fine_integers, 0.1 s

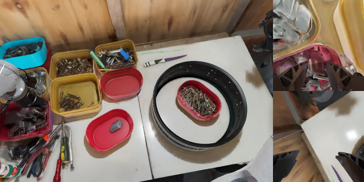R 494 -579 249, 40 -14 -91, -78 47 -42, 79. L 424 314 61, 0 0 -100, -35 -94 0, 31. Camera 105 -49 775, 41 -7 -91, -17 -99 0
49440,-57941,24946,-14133,24405,-4790,7855,42371,31447,6106,30914,-5590,31,3150

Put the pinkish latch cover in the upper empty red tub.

49449,-57926,24956,-14134,24401,-4797,7837,42311,31441,7232,30909,-5603,5,0
